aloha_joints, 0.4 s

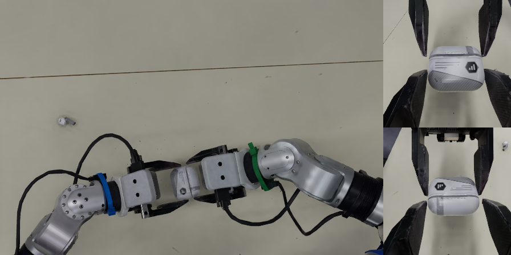R joints -63 -64 58 -25 46 26 42, 231 4 123, -4 78 -62, 98 17 14, 53. L joints -15 53 -20 -30 -32 20 -46, 227 34 109, 20 -90 -39, -98 -16 -13, 54. Camera 81 17 940, 28 -1 -96, -4 -100 0
[-0.264, 0.932, -0.345, -0.529, -0.567, 0.358, -0.800, 0.66, -1.093, -1.110, 1.007, -0.443, 0.811, 0.450, 0.734, 0.65]

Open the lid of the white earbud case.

[-0.208, 0.816, -0.318, -0.345, -0.612, 0.108, -0.945, 0.15, -0.824, -1.102, 0.924, -0.222, 0.869, -0.008, 0.879, 0.37]
